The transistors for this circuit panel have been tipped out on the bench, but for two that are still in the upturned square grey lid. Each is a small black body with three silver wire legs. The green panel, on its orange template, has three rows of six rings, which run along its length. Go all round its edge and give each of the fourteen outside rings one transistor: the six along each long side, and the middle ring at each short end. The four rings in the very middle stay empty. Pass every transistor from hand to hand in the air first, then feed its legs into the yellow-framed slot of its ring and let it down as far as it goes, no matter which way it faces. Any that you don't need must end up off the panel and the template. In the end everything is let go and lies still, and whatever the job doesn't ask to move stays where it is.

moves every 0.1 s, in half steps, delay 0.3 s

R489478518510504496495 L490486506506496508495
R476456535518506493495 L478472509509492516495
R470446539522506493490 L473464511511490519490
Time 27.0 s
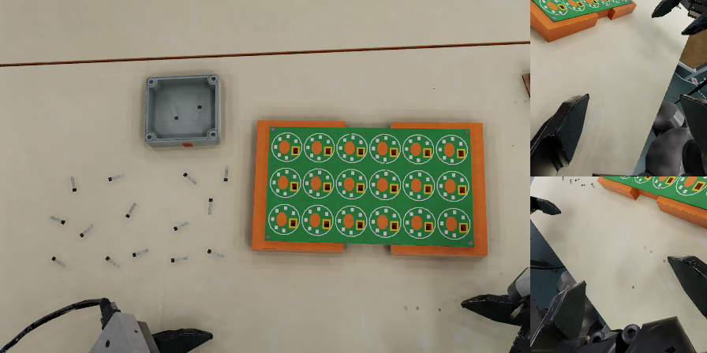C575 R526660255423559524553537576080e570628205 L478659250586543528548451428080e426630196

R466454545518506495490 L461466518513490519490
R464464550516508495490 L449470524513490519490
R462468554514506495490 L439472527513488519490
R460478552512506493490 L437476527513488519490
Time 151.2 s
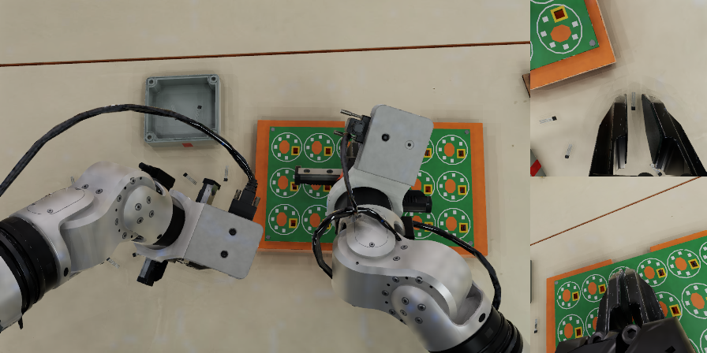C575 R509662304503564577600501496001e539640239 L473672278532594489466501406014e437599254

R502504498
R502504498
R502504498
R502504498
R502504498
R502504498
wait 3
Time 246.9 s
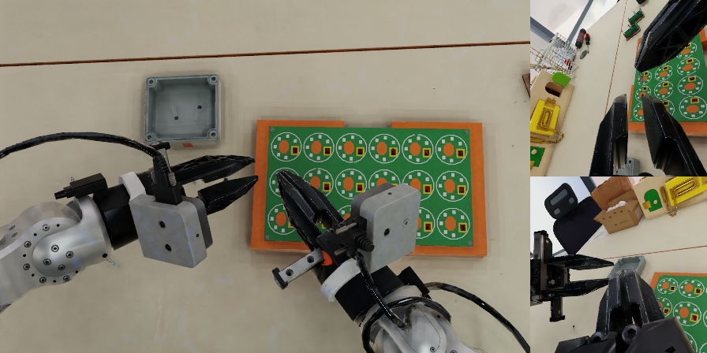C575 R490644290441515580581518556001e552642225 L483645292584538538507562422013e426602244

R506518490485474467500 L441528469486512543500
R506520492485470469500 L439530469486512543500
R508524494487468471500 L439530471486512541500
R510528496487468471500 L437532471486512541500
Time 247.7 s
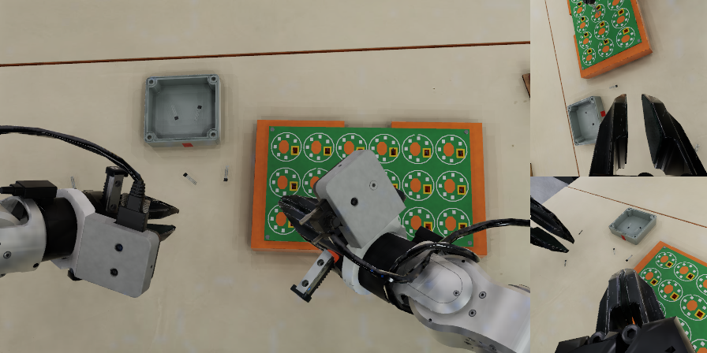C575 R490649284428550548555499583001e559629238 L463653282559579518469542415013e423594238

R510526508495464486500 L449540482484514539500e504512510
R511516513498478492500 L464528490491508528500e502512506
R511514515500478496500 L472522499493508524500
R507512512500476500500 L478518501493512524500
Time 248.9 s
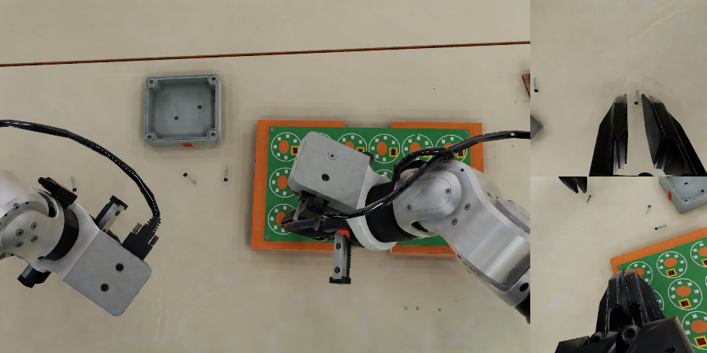C575 R491660282423563503506502600001e555622247 L448666276519598492441504419013e426596243

R505500516502500498500 L492514502
R505494516 L494508502
R505492516 L494504502
R503490516504504502500 L496504502
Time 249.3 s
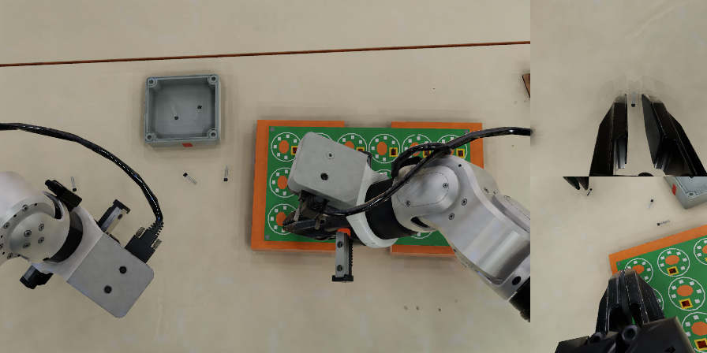C575 R491662282423564501503503600001e554622248 L447669275516598490441502419013e427597244

R503488516504504502500 L496502502
R503488516504504502500 L496502502
R503488516504504502500 L496502502
R503488516504504502500 L496502502
R503488516504504502500 L494502500
R503488516504504502500 L494502500
R503490514 L496502502
R504494510 L496502500
R502496506 L496502502
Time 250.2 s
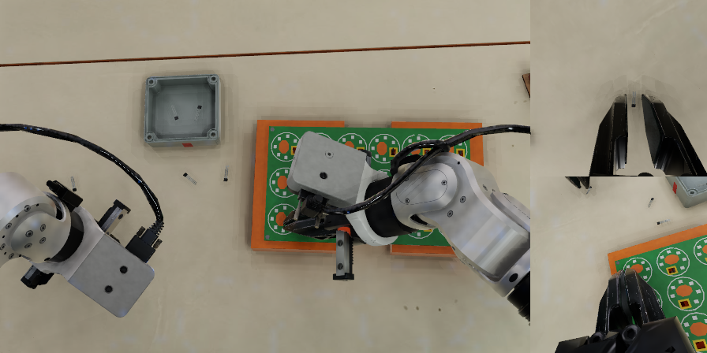C575 R492662283423564501503502600001e553622248 L447669276516598491441502419014e427597245

R502498502 L496502500
L496502500
L496502500
L494502502
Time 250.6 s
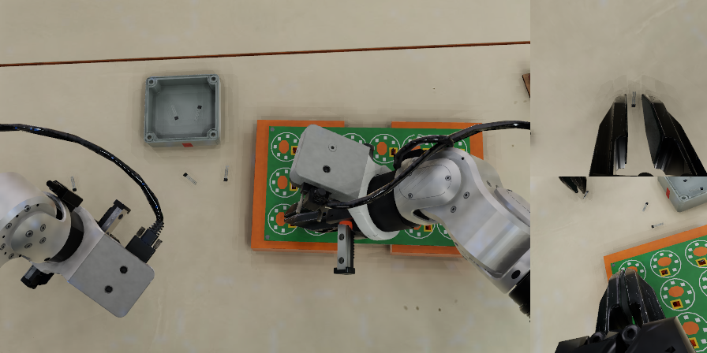C575 R492661284423564502504501600001e553622249 L447669276516598491441502419014e427597245

L496502502
R502504500 L492506502500498504500
R502508500 L490512502
R504510500 L490514504500496504500
R502512500 L492512504
R500512498 L496510502
R500510498 L498510502
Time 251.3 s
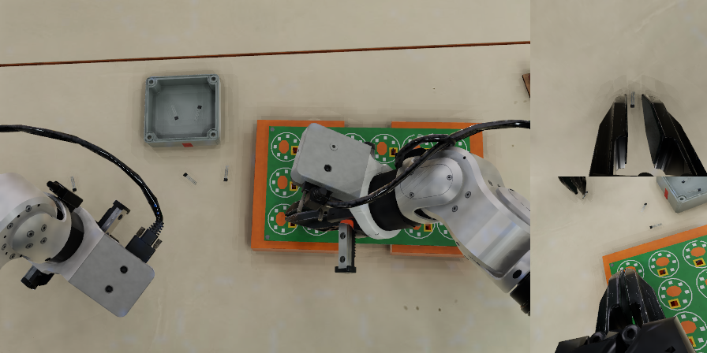C575 R492662284423564503504501600001e553622248 L447670276516598490442501419014e427598245

R500510496 L498512500
R500508496 L498510500
R500506496 L496506502
R500506496 L496502502
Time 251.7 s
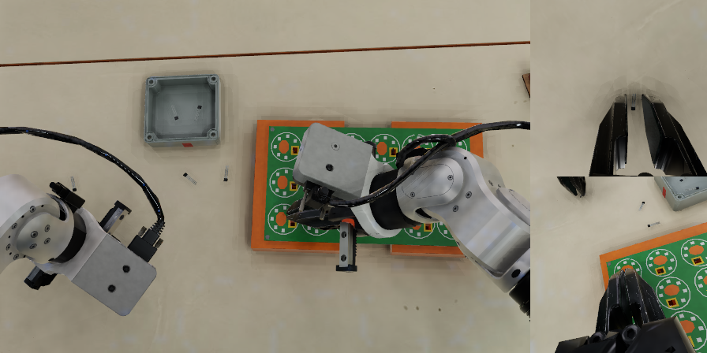C575 R492662285423564503504500600001e553622248 L447672276516598491442501418014e428599245

R498506496 L496502502
R500506496 L494502500
R500506496 L494502502
R500506496 L494502500
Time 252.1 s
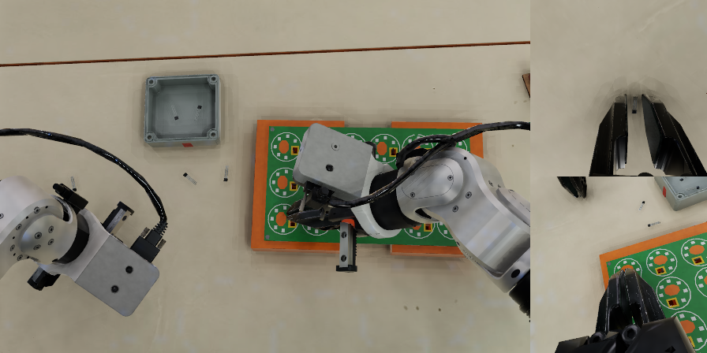C575 R492663284423564503504501600001e553622248 L447672276516598491443501418014e428599246

R500506496 L494502502
R500506496 L496502500
R500506498 L496502500
R500504498 L496502500
R500504498 L496502500
R500504496 L496502500
R500504498 L496502500
R500504498 L496502500
R500504498 L496502500
R500504498 L496502500
R500504498 L496502500
R500502498 L496502500
L496502500
hold
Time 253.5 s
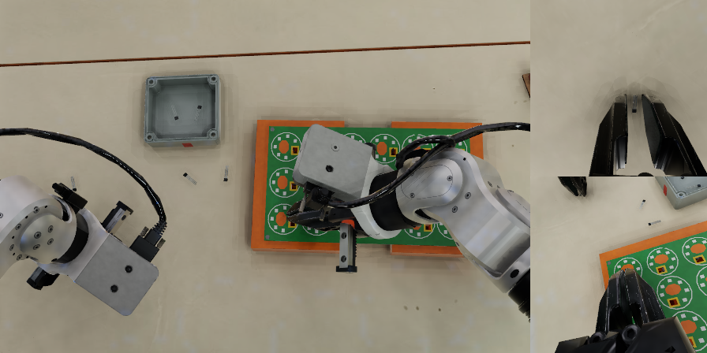C575 R492663284423564503504501600001e553622248 L447672276515598491442501418014e428599246

hold
R500504496 L498502500500498500495
R500506494 L498502500500500500495
R498506496 L500500500500498500495
R498504500 L500500500500498500495
R500506502 L502502500500500500495
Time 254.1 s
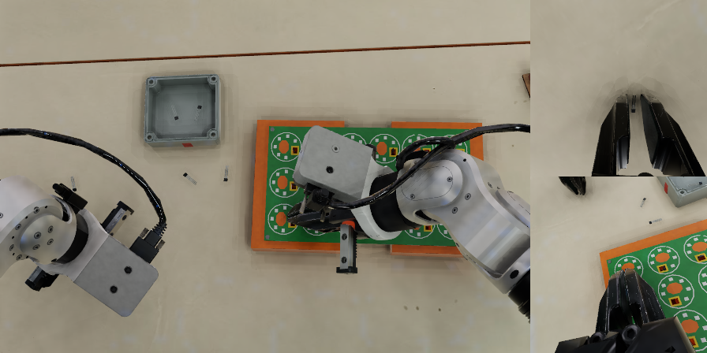C575 R492664283423564502504502600001e553623248 L447672276515598490442501419008e428599246

R500506502
R500504500
hold
L504500502500500498505
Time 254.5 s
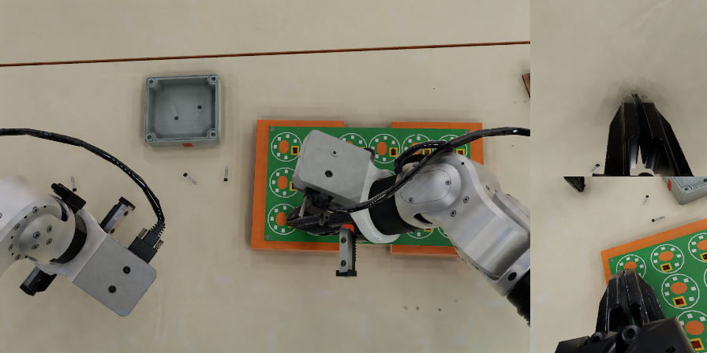C575 R492664283423564502504502600001e553623248 L446672276514598490442500419002e428599246

hold
hold
hold
hold
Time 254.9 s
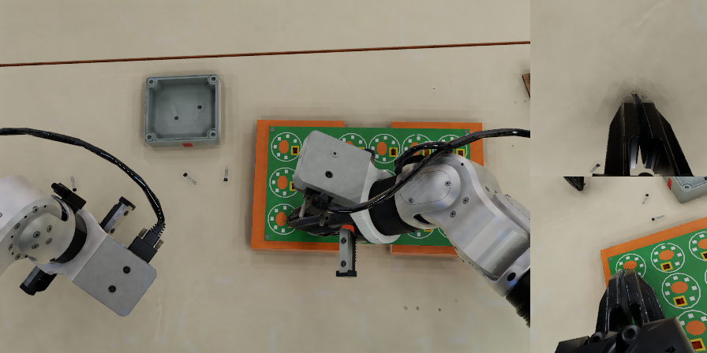C575 R492665283423564502504502600001e553623248 L446672276514598490442500419002e428599246

R500504500 L508478500506510496500
R500510502 L514456503512520493500
R500510502 L524446503518534491500
R500510502 L532450505522540491500
R500506500 L540454508524544491500
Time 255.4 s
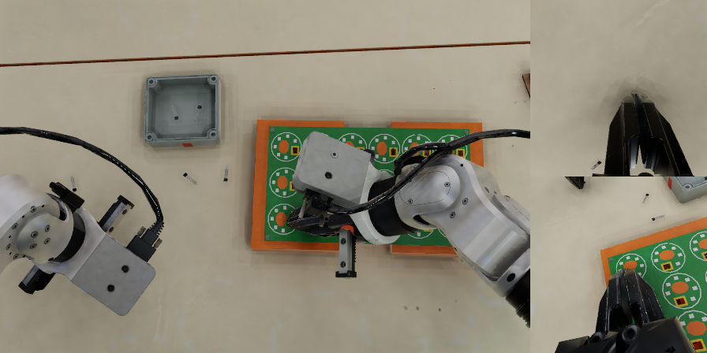C575 R492665283423564502504501600001e553623248 L446670276515599493439503421002e427598245

R500506500 L544456510524544491500
R500504500500500500514 L550458510524544493500
R500502500500500500508 L552458512526542493500
L555458512526542495500
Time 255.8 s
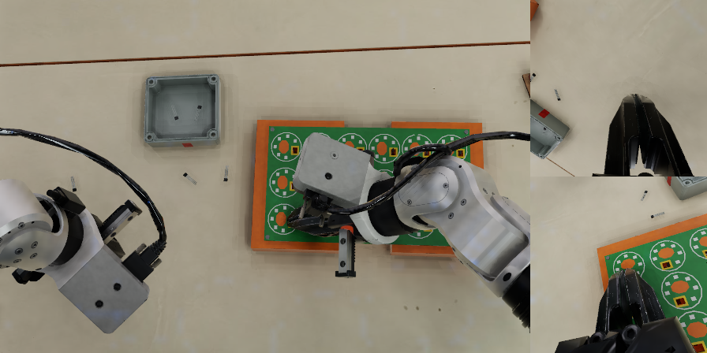C575 R492667284423564502504501600001e552624248 L452662278519598502423516438002e426594242

L557460515528542495500
R504474502490508502500 L559462515528542497500
R506446502480516505500 L561464515528542497500
R506428504470524509500 L563464515530542499500
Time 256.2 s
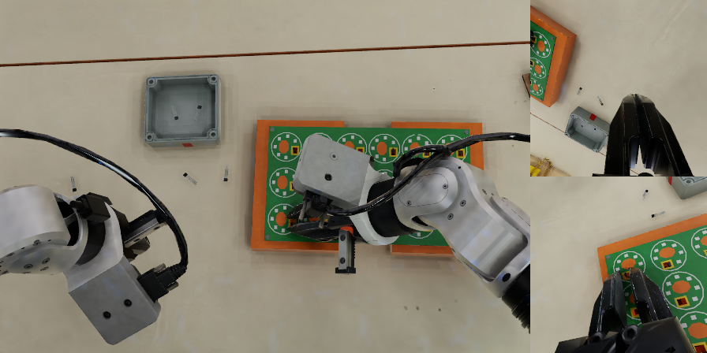C575 R492667283423564502504501600008e553623248 L460656280523597511411526462002e426591242

R506426504465528510500 L563466517530542499500
R508432506463528510500 L561468517530542501500e511504515
R510434506463528512500 L559470519532540501500e511506517
R510438508463528512500 L557470517534538504500
